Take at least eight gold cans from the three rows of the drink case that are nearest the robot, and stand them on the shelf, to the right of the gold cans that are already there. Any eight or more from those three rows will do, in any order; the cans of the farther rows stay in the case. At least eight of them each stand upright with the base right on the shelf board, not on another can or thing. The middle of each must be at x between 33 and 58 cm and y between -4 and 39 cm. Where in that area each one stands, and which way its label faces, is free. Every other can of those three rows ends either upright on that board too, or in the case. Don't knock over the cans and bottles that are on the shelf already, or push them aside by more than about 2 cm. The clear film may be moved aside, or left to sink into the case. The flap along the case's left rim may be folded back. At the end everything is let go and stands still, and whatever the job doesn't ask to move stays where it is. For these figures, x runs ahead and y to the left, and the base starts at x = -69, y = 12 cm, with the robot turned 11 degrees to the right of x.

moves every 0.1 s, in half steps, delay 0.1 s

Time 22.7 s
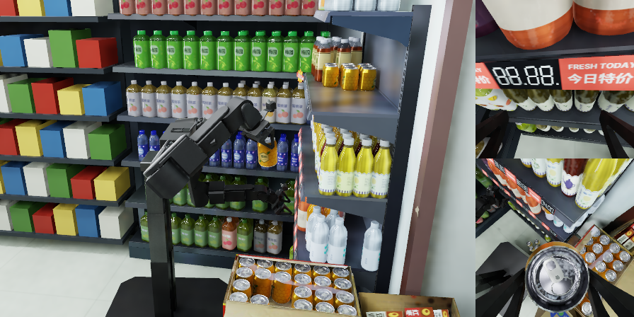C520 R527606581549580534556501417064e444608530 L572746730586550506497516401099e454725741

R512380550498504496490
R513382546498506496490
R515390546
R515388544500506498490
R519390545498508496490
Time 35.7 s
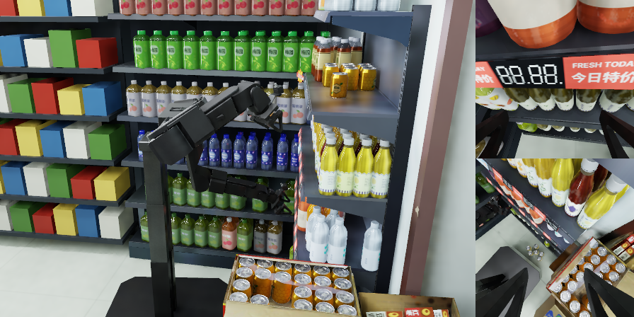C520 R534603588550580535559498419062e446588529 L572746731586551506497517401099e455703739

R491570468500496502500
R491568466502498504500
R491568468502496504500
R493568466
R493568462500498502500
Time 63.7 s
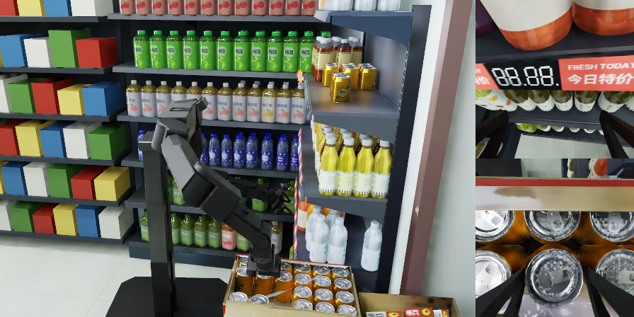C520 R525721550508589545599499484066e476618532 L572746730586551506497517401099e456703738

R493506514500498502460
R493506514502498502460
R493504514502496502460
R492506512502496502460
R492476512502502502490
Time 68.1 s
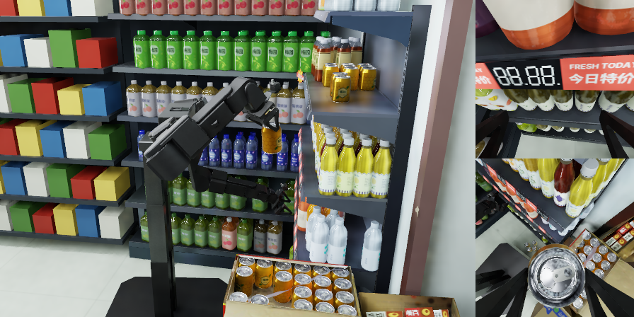C520 R530588576551579534557499418060e445592528 L572746730586551506497517401099e456703738

R520382511500508500490
R524382513500508500490
R541390519500508500490
R559396524500510500490
R571430528500508504490
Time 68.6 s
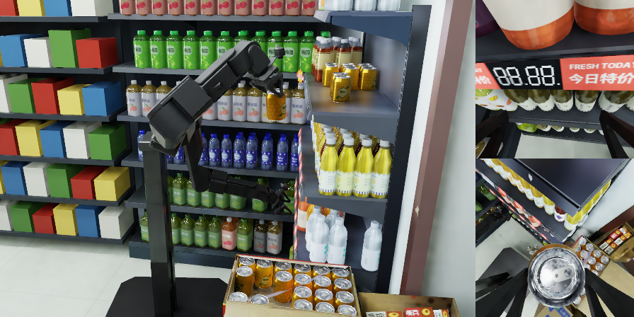C520 R536564582551580532554499416060e449569538 L572746730586551506497517401099e456703738

R575456525498504504490
R575478521500504506490
R581492523502504506490
R579494529500502504490
R577498529500502506490
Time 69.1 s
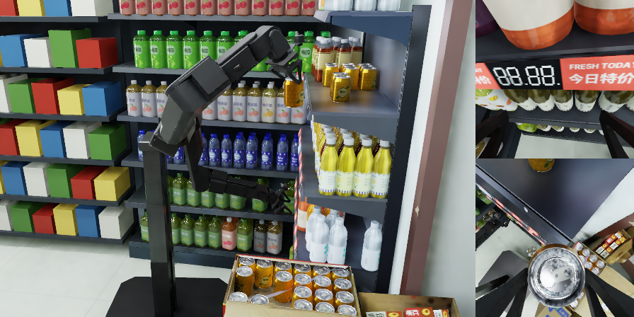C520 R551559588549582528552498415060e462557550 L572746730586551506497517401099e456703738

R579498529500502506490
R579496531500502504490
R577494531
R577496531500502504490
R579496529
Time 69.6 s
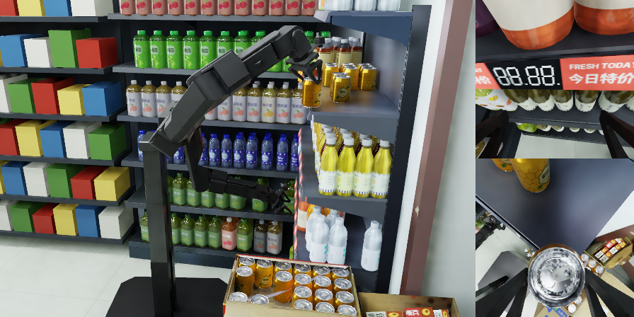C520 R567561594545585526553498415060e477553562 L572746730586551506497517401099e456703738

R579498529502504504490
R577498531502502504490
R577498531502502504490
R575500525500506504490
R552500508498508500490
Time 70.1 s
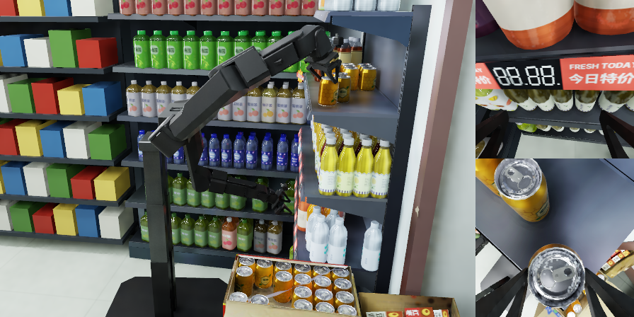C520 R583562604541587528555501417060e491551577 L572746730586551506497517401099e456703738

R542500503498508500490
R538506507
R530494507
R529498519 L502494500
R518490513 L502496500
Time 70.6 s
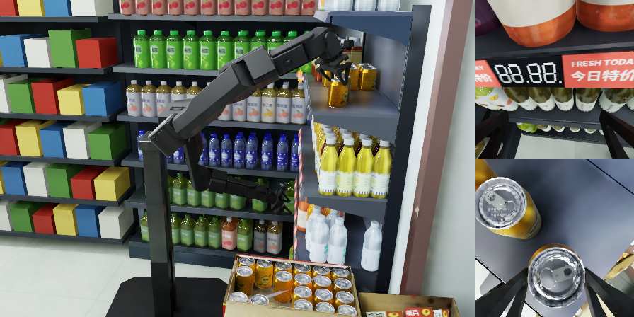C520 R590563605541587525553500415060e498551587 L571747731586550506497517401099e456702738

R520492513 L504492500
R522498513 L502494500
R518496513 L504492498
R514498514 L504494498
R512498510 L504496498
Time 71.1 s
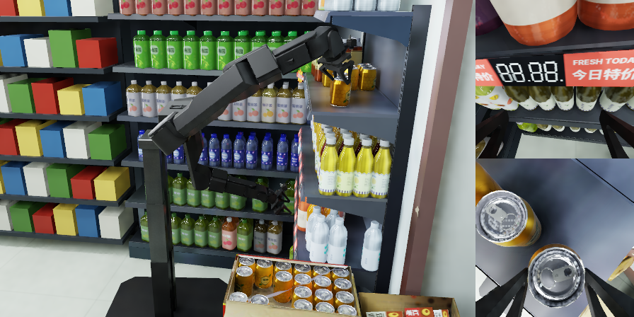C520 R593564606541588525552500415060e500550589 L571747731586551506497517401099e456701738

R514502512 L506492496
R514508514 L506494498
R514512514 L506494496
R514514512 L506494496
R510510512500500500526e512516496 L506494496
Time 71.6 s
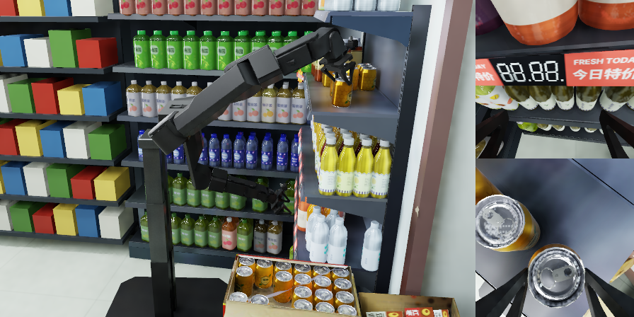C520 R594564606542587525552500415060e501551590 L571746731586550506497517401099e456700738

R508508512500500500526e510516496 L504496496
R505506520506496502524
R504512508502498504506
R506514504
R506514504
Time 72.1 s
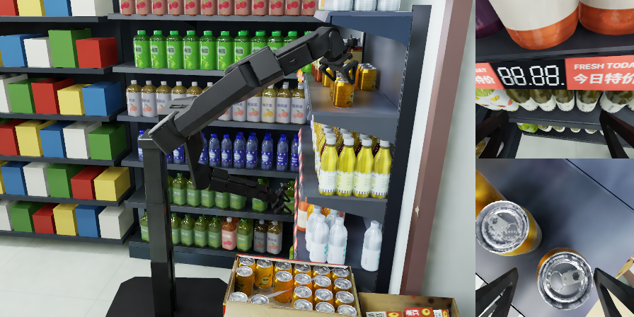C520 R594563608543586525552499415084e501552589 L572746731586550506497517401099e456700738

R506512504
R502504502
hold
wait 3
R475494485
R449492470
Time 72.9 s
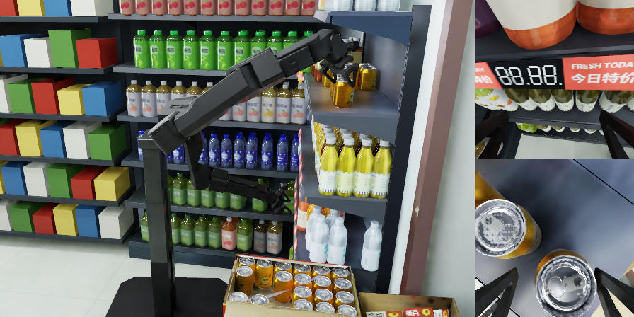C520 R595566608542587526552501414084e500552585 L572746731586550506497517401099e456700738

R429488456
R423482458498498496500e429494402
R425494470496498496500e433506406
R424500486502492496500
R423496480498494494500
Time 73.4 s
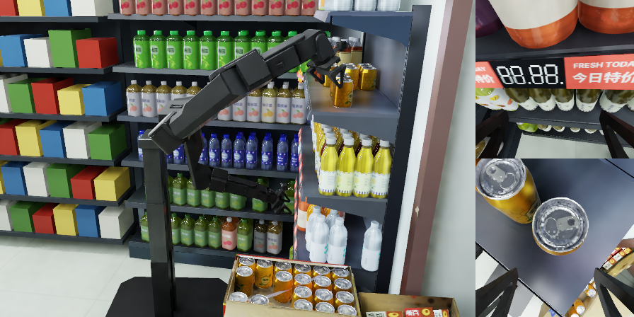C520 R579566599543586527551502414084e487552567 L572746731586550506497517401099e456700738

R419490474498496494500
R423494472500498494500
R425498472500498494500
R423498472
R425496472498498494500
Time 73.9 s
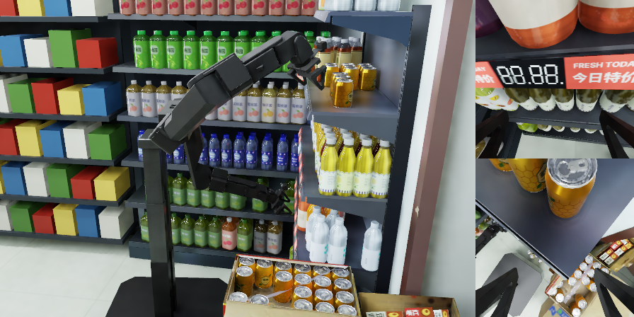C520 R562564592546584530552502415084e472556553 L572746731586550506497517401099e456700738

R427498470498498494500
R425504468500498494500
R427504468
R429516470500500494500e431530458
R435528472500500494500e433538460
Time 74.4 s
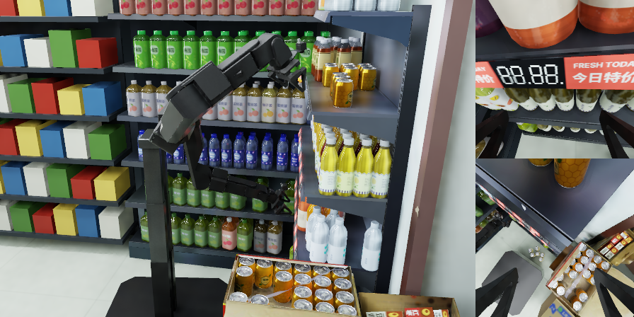C520 R546565585550581532552501415084e457563542 L572746731586550506497517401099e456700738

R435538472498500496500
R449550474498496498500
R457560479498492498500
R463566479498494498500
R473570481498496500491
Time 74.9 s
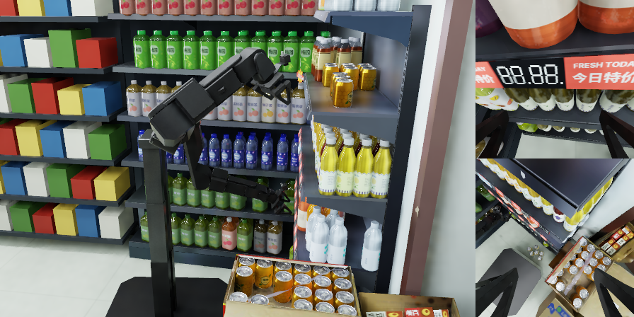C520 R535577578550580533554501416084e447574534 L572746731586550506497517401099e456700738

R482574487498494500491
R488576490498494500494
R488584488498496504500
R488586488498496504500
R490580490498494502500
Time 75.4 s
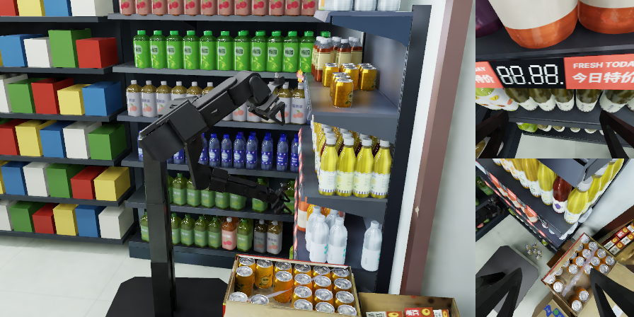C520 R533593575550579535557499418075e442586529 L572746731586550506497517401099e456700738

R490582490498494502500
R490582488
R488582490500496504500
R488580490500494504500
R490582490498494504500
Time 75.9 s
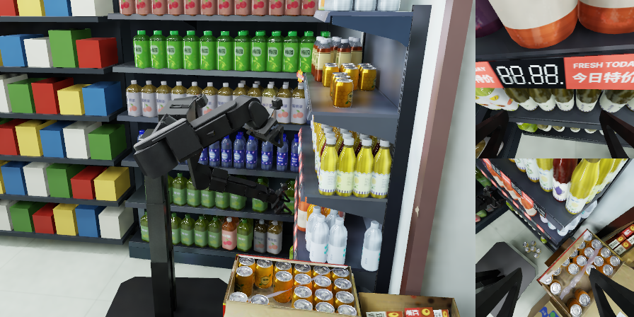C520 R532611572549579536561499420075e438595526 L572746731586550506497517401099e456700738

R490582490
R488582488500496502500
R484580488500494502500
R484580486
R484578486500496504500
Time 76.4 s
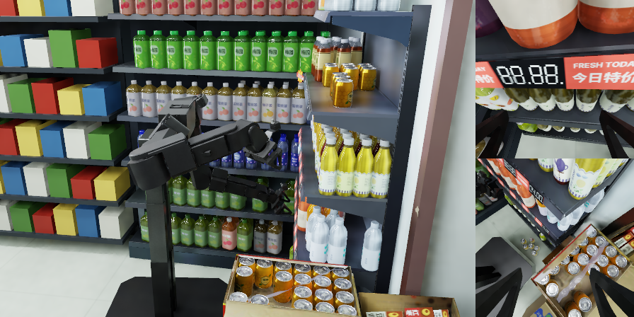C520 R531629568548579537563498422075e434602525 L572746731586550506497517401099e456700738

R482578487500494504500
R483578482500496504500
R483576476500492504500
R485576470498490506500e498490500
R487576462498492506500e504484500
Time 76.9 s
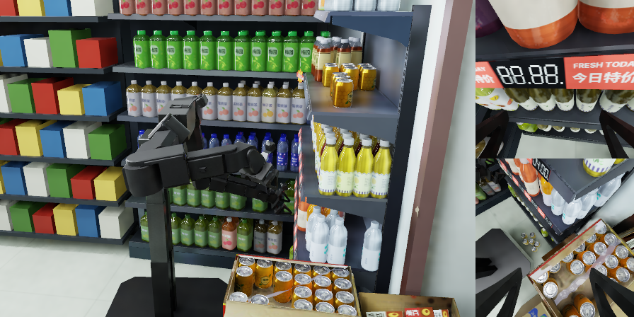C520 R527647566543580542571499429075e432605525 L572746731586550506497517401099e456700738

R485574462496488506500
R487564462494486504500
R489560462494486504500
R483570464494484508500
R483572462494482508500
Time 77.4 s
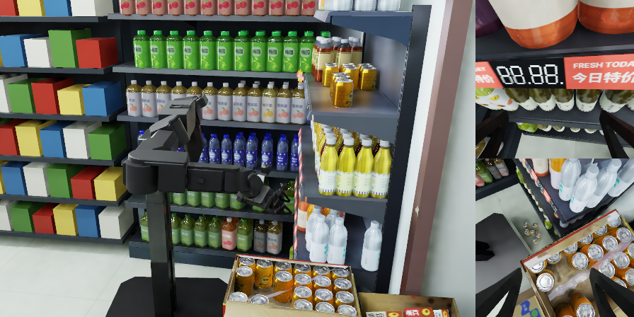C520 R522663559535582546581498441075e435604525 L572746731586550506497517401099e456700738

R485566462492484506500
R483568460492484506500
R481566465494482506500
R479566463492484508500
R479564465492482506500
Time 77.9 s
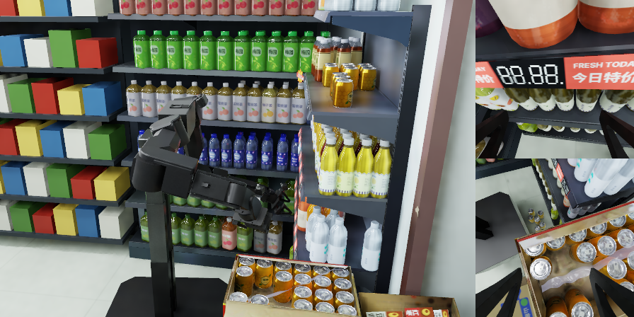C520 R517680551525585547590498456075e442602525 L572746731586550506497517401099e456700738

R479564465492480506500
R479564467492480508500
R481564471492478506500e540514503
R483564474492480504500e536520503
R492548484498486502500
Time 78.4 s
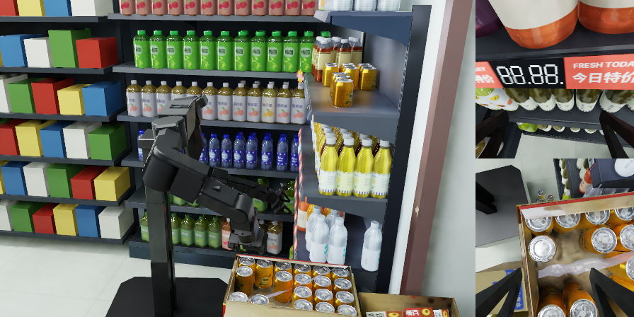C520 R511697544513588546597500474075e451603526 L572746731586550506497517401099e456700738

R502536490498488500500
R508532494498490498500
R498536494496492502500
R494530492496494504500
R496524494498494504500
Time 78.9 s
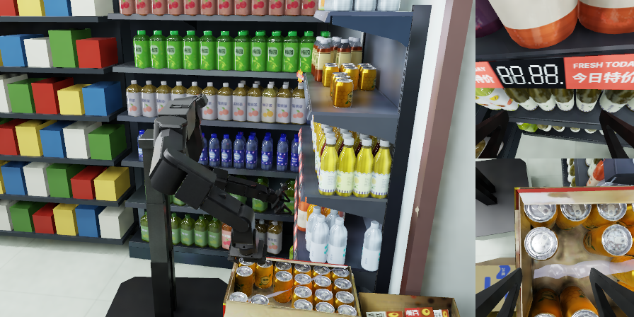C520 R511704543511588546598498481075e457606527 L572746731586550506497517401099e456700738

R498522496498494502500
R498520496498496502500e510512502
R494520496498496502500e508512502
R502516496498496500500
R506510496
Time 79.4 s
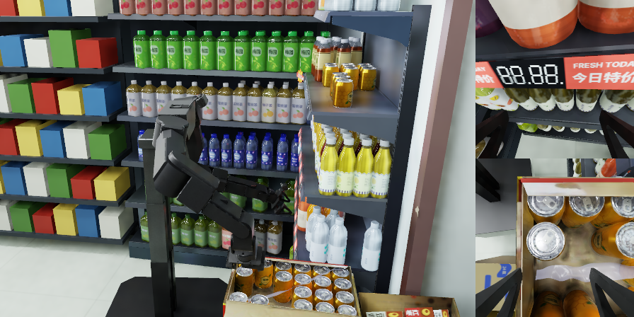C520 R510708542509588547599499484075e459608527 L572746731586550506497517401099e456700738

R504508498
R498506496
R496504496
R498504496
R498504498
R498504496
hold
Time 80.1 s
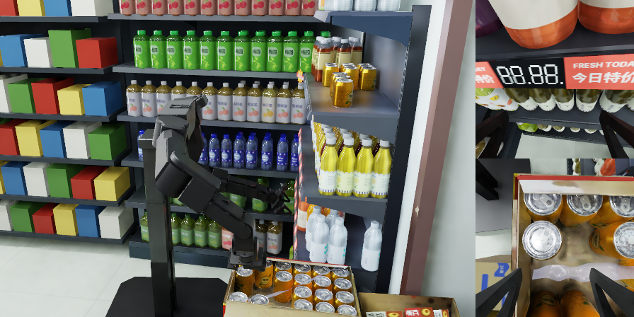C520 R511709542508588546599499485075e461608527 L572746731586550506497517401099e456700738

hold
hold
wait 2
R498512502
R494528504
R492534508
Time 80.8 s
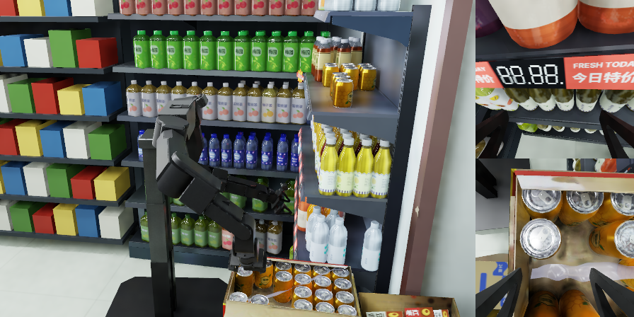C520 R511712542508589545599498486075e462609528 L572746731586550506497517401099e456700738

R496532510
R502522512
R500516512
R501506520502500500505
R499502528502500500505
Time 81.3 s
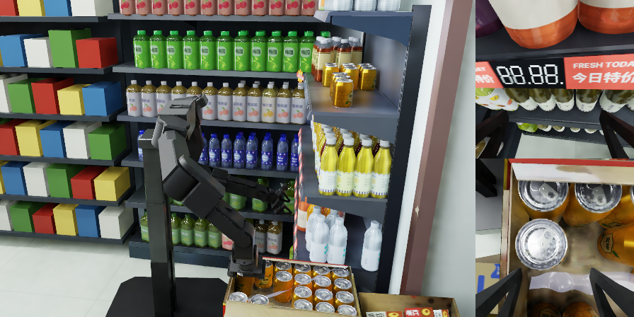C520 R510718544508589545599499485076e466612528 L572746731586550506497517401099e456700738

R504498550
R504496572
R506500564506496500500
R508504556508494500500
R506512548508494502493
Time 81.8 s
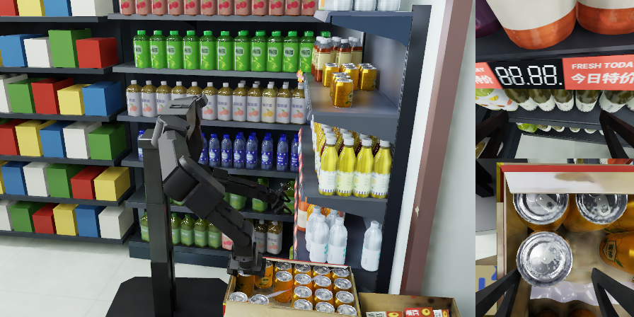C520 R511720549508590543599499484079e466613529 L572746731586550506497517401099e456700738

R505516542506496502493
R503508528e504512502
R505498518e496506498
R500494512504500498460
R502494508502500498460
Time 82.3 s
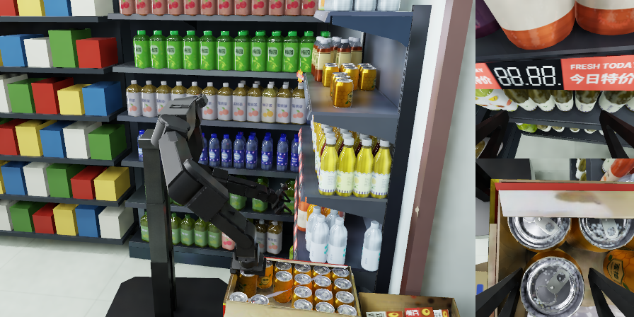C520 R511723554506589545599500485063e468615529 L572746730586550506497517401099e456700738

R502494506502500498460
R502492506502500498460
R502494506502500498460
R502466506502506498490
R502438506502512498490
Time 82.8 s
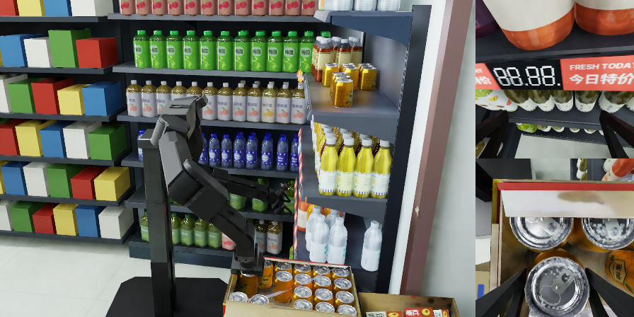C520 R511723554507590544599500484063e465614529 L572746730586550506497517401099e457700738

R502398506504524498490
R514374506504532494490
R516366503504534492490
R510370506502534494490
R506418504502518492490
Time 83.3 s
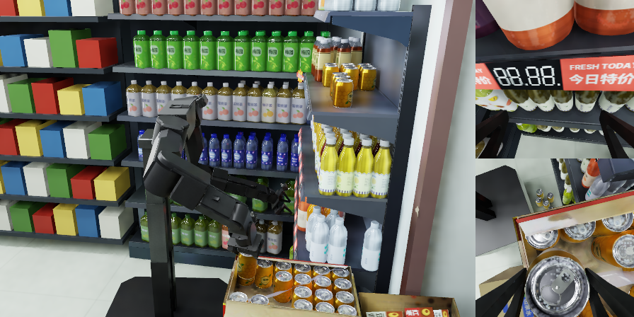C520 R511698555517590541590502457063e451606525 L572746730586550506497517401099e457700738

R506464502502502492490
R500492498
R502492500
R504492500
R504492500
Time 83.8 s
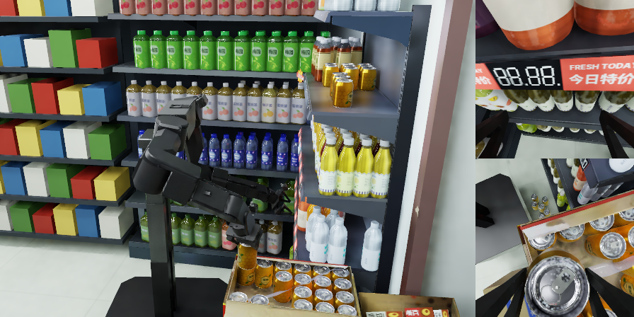C520 R511694554520589541589500455063e444604525 L572746730586550506497517401099e457700738

R504492500
R502494500
hold
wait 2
R515462528502510500490
R530426557504518498490
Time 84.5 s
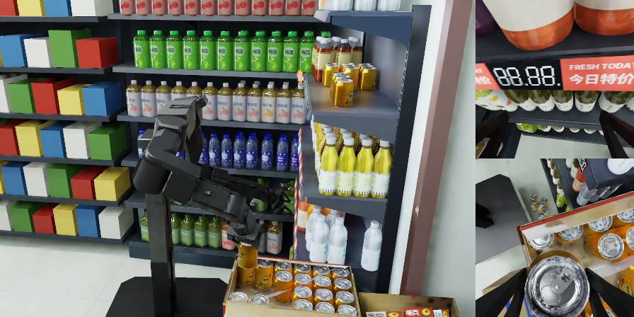C520 R512692555520590539587502452063e443604525 L572746730586550506497517401099e457700738

R539400581506516492490
R535400579504518494490
R531402577504516494490
R531402579504516492490
R533400581504516492490
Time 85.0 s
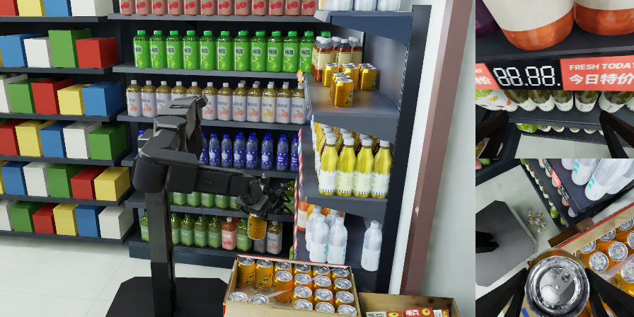C520 R522669572531588536575501434063e442603525 L572746730586550506497517401099e457700738

R531400585504514494490
R533398591504510494490
R531394591504510492490
R527394583502510492490
R525392581502510492490
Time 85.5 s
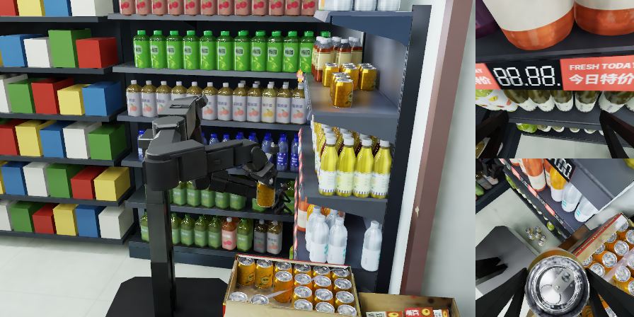C520 R530646589538587532562502421063e449600526 L572746730586550506497517401099e457700738

R525390579500504494490
R521390577500498494490
R522388571500498494490
R520388565500500494490
R520384561500502494490
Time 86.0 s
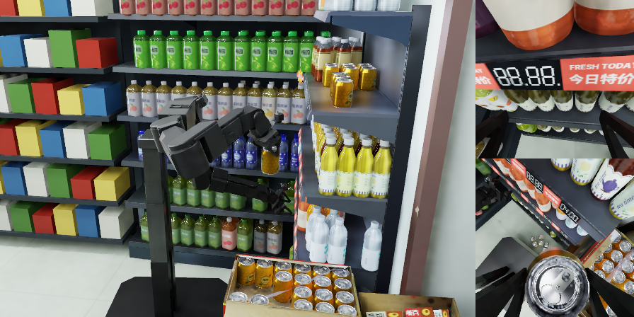C520 R533622606540586530559500419063e465592531 L572746730586550506497517401099e457700738

R522382555
R526380553504504496490e540414545
R526380553504506496490e530404551
R528380547500508494490
R528388549502508498490
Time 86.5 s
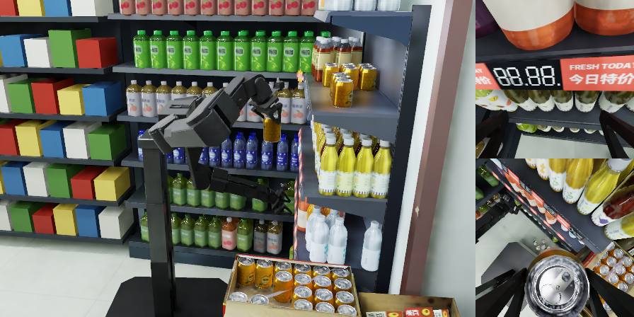C520 R536596620543586528557498418063e475574542 L572746730586550506497517401099e457700738

R526388551504506500490
R524378553506506498490e502408566
R526378551506508496490e492404570
R530380545502510494490
R544400555504508500490
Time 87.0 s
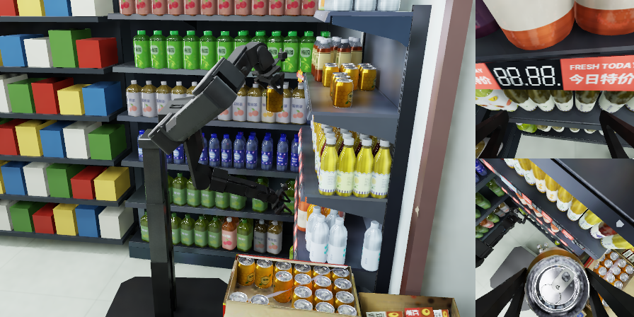C520 R539571633544586527555498416063e478555558 L572746730586550506497517401099e457700738

R556410562504508502490
R566434558504506502490e521444589
R570456548504506500490e519456579
R569472530502510502490
R575482531502508502490
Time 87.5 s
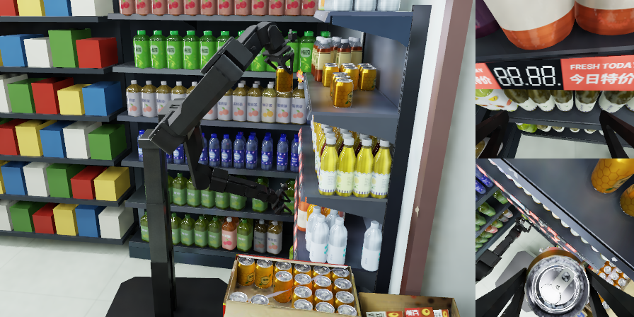C520 R551559647543587525553498415063e484544576 L572746730586550506497517401099e457700738

R577494537502504504490
R579506535502504506490
R579508533502506506490
R579504533502508504490e539500575
R577502533502506504490e537502579
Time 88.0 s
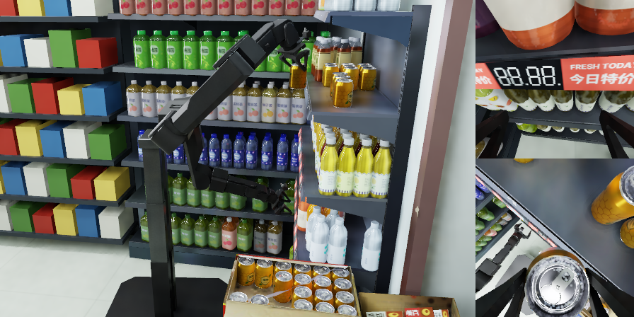C520 R566559657542588524554498416063e493544592 L572746730586550506497517401099e457700738

R577504535502506504490
R577502533504506504490
R575504527504508504490
R552502512504508502490
R546500506504508502490
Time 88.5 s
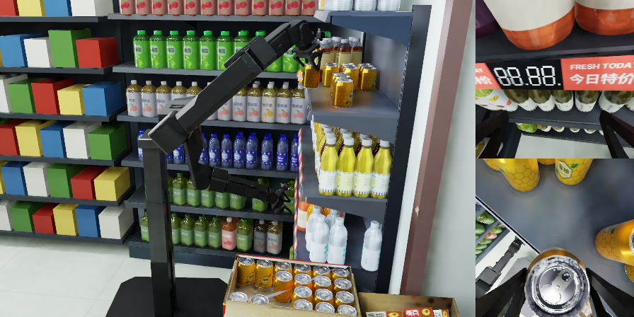C520 R579561667539589524554499416063e500546609 L572746730586550506497517401099e456700738

R542500507
R546500508504506500490
R536506513
R534506505504506502490
R526504497504508502490
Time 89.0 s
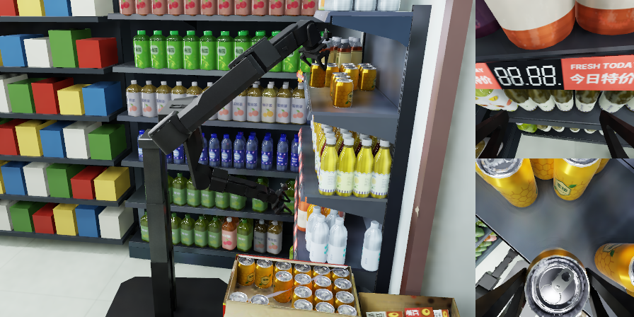C520 R586561670539589524554499416063e503548619 L572746730586550506497517401099e456700738

R520506493502506500490
R516510497
R516516499
R516518501
R516518501
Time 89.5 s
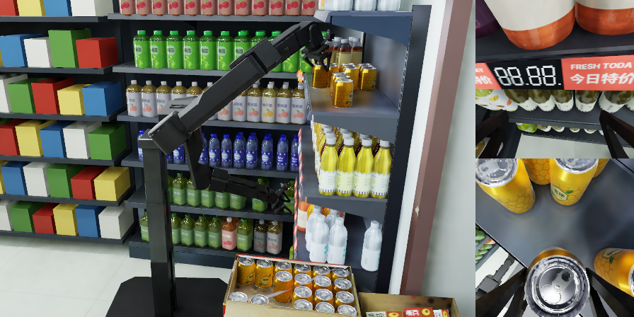C520 R588562671540588524553499415063e504549621 L572746730586550506497517401099e456700738

R512514500500502502523
R510508498502504500523
R510504496502504500521
R506506494
R506504496
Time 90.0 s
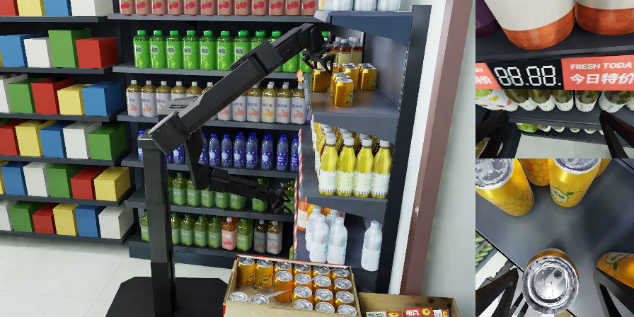C520 R589563671540588525553500415084e505550622 L572746730586550506497517401099e456700738

R506506494
R506504494
R506502496
R504502498
R504500496
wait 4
